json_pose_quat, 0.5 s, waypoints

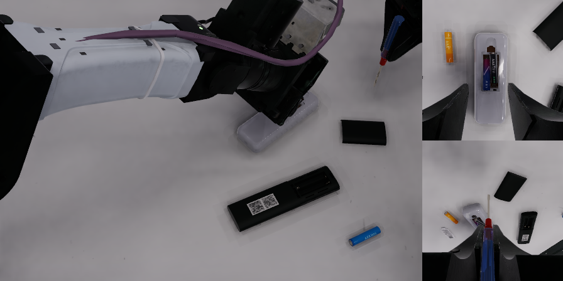R 376 -249 127, -2 -2 -100, -96 -29 2, 13. L 348 -98 65, 47 -54 -70, -76 -65 -1, 48. Camera -124 7 696, 53 -1 -85, -2 -100 0
{"right": {"position": [0.376, -0.249, 0.127], "rotation": [0.012, 0.804, -0.594, -0.003], "gripper": 0.013}, "left": {"position": [0.348, -0.098, 0.065], "rotation": [0.160, 0.836, -0.388, 0.352], "gripper": 0.048}}

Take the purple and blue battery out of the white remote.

{"right": {"rotation": [0.010, 0.804, -0.594, -0.002], "gripper": 0.000}, "left": {"position": [0.349, -0.094, 0.037], "rotation": [0.155, 0.843, -0.394, 0.330], "gripper": 0.023}}
